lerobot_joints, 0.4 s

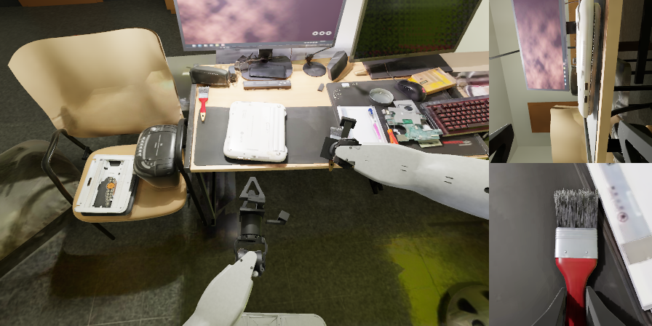R joints -61 -47 93 92 -113 0 -56, 661 -231 10, 63 -17 -76, -29 -96 -2, 18. L joints -15 14 -31 -103 -86 32 -10, 492 53 44, 100 -3 4, 4 5 -100, 89. Torso joints -375. Base. Camera 162 63 686, 54 2 -84, 2 -100 -1
{"right_j1.pos": -60.6, "right_j2.pos": -47.4, "right_j3.pos": 93.4, "right_j4.pos": 91.9, "right_j5.pos": -112.6, "right_j6.pos": 0.0, "right_j7.pos": -56.3, "right_grip.pos": 20, "left_j1.pos": -15.4, "left_j2.pos": 13.7, "left_j3.pos": -31.1, "left_j4.pos": -102.5, "left_j5.pos": -85.6, "left_j6.pos": 32.1, "left_j7.pos": -9.7, "left_grip.pos": 99, "t1.pos": -374.9, "forward.pos": 0.0, "left.pos": 0.0, "turn_left.pos": 0.0}

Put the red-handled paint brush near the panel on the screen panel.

{"right_j1.pos": -60.8, "right_j2.pos": -47.8, "right_j3.pos": 93.2, "right_j4.pos": 92.9, "right_j5.pos": -113.7, "right_j6.pos": -1.2, "right_j7.pos": -57.6, "right_grip.pos": 0, "left_j1.pos": -15.4, "left_j2.pos": 13.7, "left_j3.pos": -31.1, "left_j4.pos": -102.5, "left_j5.pos": -85.6, "left_j6.pos": 32.1, "left_j7.pos": -9.7, "left_grip.pos": 100, "t1.pos": -374.9, "forward.pos": 0.0, "left.pos": 0.0, "turn_left.pos": 0.0}
